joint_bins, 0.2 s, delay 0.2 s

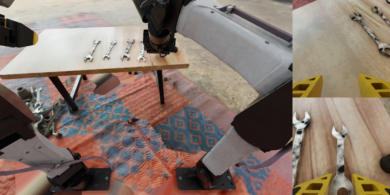R joints 35 92 102 -61 30 30, 373 -56 314, 74 -9 -67, -11 -99 2, 20. L joints 44 89 118 -89 48 58, 298 338 391, 76 -29 -59, -41 -91 -8, 41. Camera -88 -3 554, 66 -1 -75, -1 -100 1

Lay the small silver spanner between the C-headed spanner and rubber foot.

128 128 127 129 128 128 100 128 128 128 128 128 128 114
